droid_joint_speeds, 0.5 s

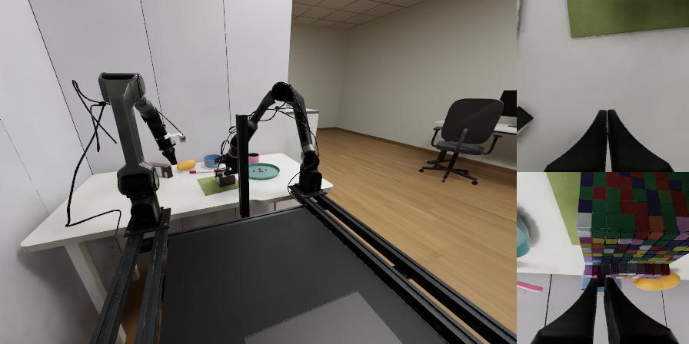R joints 63 109 -49 -87 39 -50, 293 -30 90, 72 9 -69, -12 99 0, 6. L joints -4 101 -65 -16 60 89, 313 219 135, 0 -25 -97, -100 -6 2, 0. Camera -613 165 442, 85 -34 -39, -37 -93 0

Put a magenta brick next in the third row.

[0.00, 0.00, 0.00, 0.00, 0.00, -0.01, 0.98, 0.00, 0.00, 0.00, 0.00, 0.00, 0.00, 1.00]
